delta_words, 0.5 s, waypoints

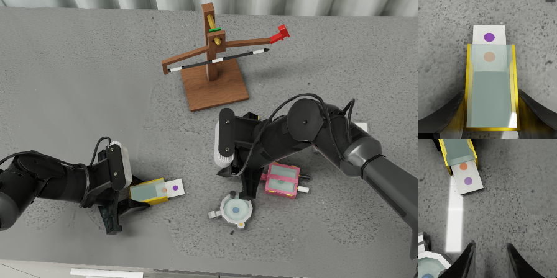R 6 649 289, -58 82 5, 8 -1 100, 24. L -165 695 251, 60 79 14, 24 -1 -97, 40. Camera 715, -4 88 47, 100 4 0

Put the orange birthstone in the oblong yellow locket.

R right 212 down 10 away 64 tipaway 3 cw 35 tipleft 8 close 1 L right 1 down 1 near 2 tipaway 0 close 40
